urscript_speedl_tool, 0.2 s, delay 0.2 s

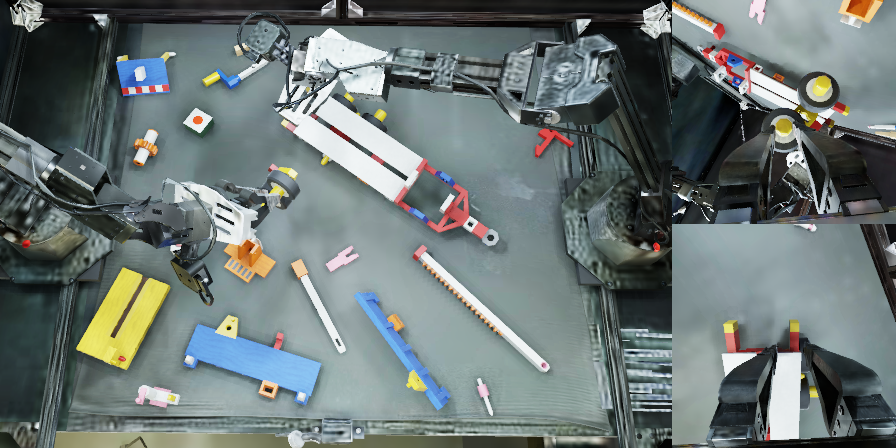R -33 904 577, -8 93 37, 56 -27 78, 24. L -94 834 357, 68 63 38, -72 47 51, 17. Camera 993, 0 93 35, 100 0 0

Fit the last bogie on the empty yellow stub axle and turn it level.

speedl(in_tool([0.002, 0.003, 0.003, 0.00, 0.00, 0.00]), a=5) # right
rq_move(153) # right
speedl(in_tool([0.000, 0.000, 0.000, 0.00, 0.00, 0.00]), a=5) # left
rq_move(255) # left
